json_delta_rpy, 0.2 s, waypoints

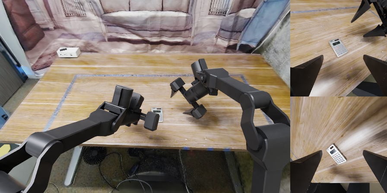R 469 -102 76, 25 43 -87, -63 -61 -48, 86. L 388 47 105, 59 -49 -64, -50 -85 19, 86. Camera -13 25 630, 69 4 -72, 3 -100 -2

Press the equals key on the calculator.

{"right": {"position": {"x": -0.9, "y": -3.4, "z": 2.7}, "rotation": {"roll": -0.1, "pitch": -0.2, "yaw": -0.7}}, "left": {"position": {"x": -2.2, "y": 3.0, "z": 2.9}, "rotation": {"roll": -0.4, "pitch": -0.2, "yaw": 0.2}}}
